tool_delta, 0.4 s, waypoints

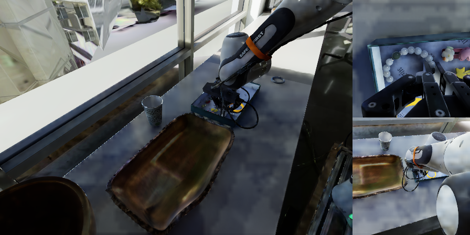R 192 557 658, 0 100 0, -77 0 64, 11. Camera 574, -3 66 75, 100 4 0

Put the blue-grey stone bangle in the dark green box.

R500501500501500501515
